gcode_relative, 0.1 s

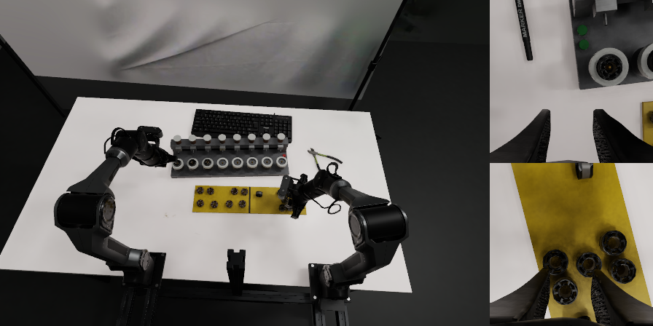R 259 -174 64, 10 34 -94, 97 -24 2, 34. L 339 301 139, 25 -1 -97, -4 -100 0, 33. Camera -131 -20 983, 50 1 -86, 6 -100 2

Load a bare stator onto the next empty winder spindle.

T1 G91 G1 X-1.0 Y-2.7 Z-0.5 A-0.1 B-0.1 C0.1 S32.9
T2 G91 G1 X0.0 Y0.0 Z0.0 A0.0 B0.0 C0.0 S33.0
